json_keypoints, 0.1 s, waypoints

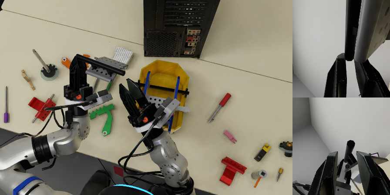R 303 87 301, 58 69 44, 77 -29 -57, 25. L 338 220 279, 81 19 55, 58 -28 -76, 12. Camera 81 -28 942, 31 10 -95, 30 -96 0
{"right": {"points": [233.5, 4.0, 248.9, 285.7, 93.1, 314.1, 320.3, 80.2, 288.6]}, "left": {"points": [240.8, 197.1, 212.4, 347.4, 215.4, 266.8, 328.9, 224.3, 290.9]}}

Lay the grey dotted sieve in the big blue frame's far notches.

{"right": {"points": [232.9, 4.4, 248.6, 284.6, 93.4, 314.4, 319.7, 80.6, 288.4]}, "left": {"points": [241.2, 198.0, 211.3, 344.4, 217.8, 270.1, 332.7, 223.4, 285.3]}}
